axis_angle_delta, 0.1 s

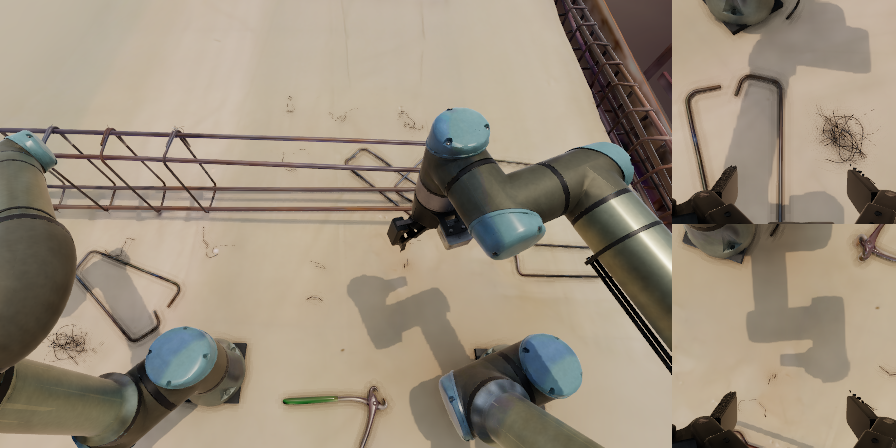R 221 -118 282, 1 -2 -100, -33 95 -2, 88. L 174 698 172, -29 -26 -92, -77 64 6, 87. Camera -125 33 956, 49 3 -87, 2 -100 -2

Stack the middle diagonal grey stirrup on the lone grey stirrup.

right position: 3.8 -3.1 -1.2; rotation: 0.02 0.00 -1.00 9.8; gripper: 8.8
left position: 0.0 0.0 0.0; rotation: 0.49 -0.85 0.19 0.1; gripper: 8.7
